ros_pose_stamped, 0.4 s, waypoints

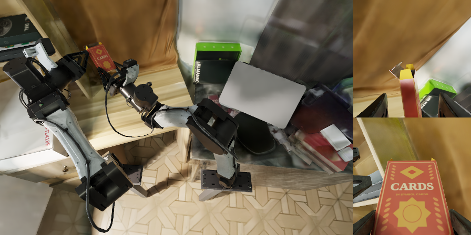R 300 239 318, 62 72 32, 78 -51 -37, 63. L 286 305 381, 95 -28 -13, -15 -79 60, 45. Camera -153 -23 848, 46 2 -89, 6 -100 1
right_pose: {position: {x: 0.2997, y: 0.2387, z: 0.3175}, orientation: {x: -0.566, y: -0.133, z: -0.658, w: 0.478}}
right_gripper: {position: 0.0625}
left_pose: {position: {x: 0.2858, y: 0.3047, z: 0.3815}, orientation: {x: 0.738, y: 0.137, z: 0.591, w: 0.296}}
left_gripper: {position: 0.0455}

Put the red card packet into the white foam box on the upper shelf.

right_pose: {position: {x: 0.2984, y: 0.2382, z: 0.3195}, orientation: {x: -0.564, y: -0.136, z: -0.657, w: 0.481}}
right_gripper: {position: 0.0401}
left_pose: {position: {x: 0.3160, y: 0.2968, z: 0.3700}, orientation: {x: 0.731, y: 0.193, z: 0.563, w: 0.335}}
left_gripper: {position: 0.0395}
